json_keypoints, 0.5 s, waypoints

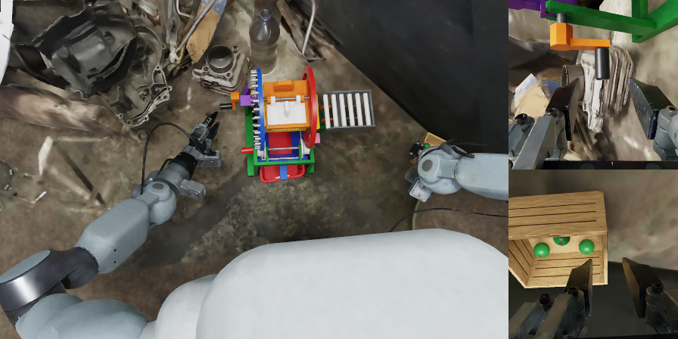R 371 -455 77, 41 -28 -87, 56 83 0, 28. L 493 120 111, 79 -52 -31, -36 0 -93, 42. Camera 104 48 1194, 22 -2 -98, -9 -100 0
{"right": {"points": [321.9, -422.0, 181.0, 358.1, -475.2, 76.9, 384.8, -435.4, 76.9]}, "left": {"points": [398.1, 182.3, 148.8, 482.1, 119.7, 82.5, 504.8, 119.8, 140.4]}}

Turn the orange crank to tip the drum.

{"right": {"points": [331.7, -430.2, 160.5, 367.6, -484.0, 56.5, 394.8, -443.5, 56.3]}, "left": {"points": [398.2, 182.4, 148.8, 482.1, 119.7, 82.4, 504.9, 119.8, 140.6]}}
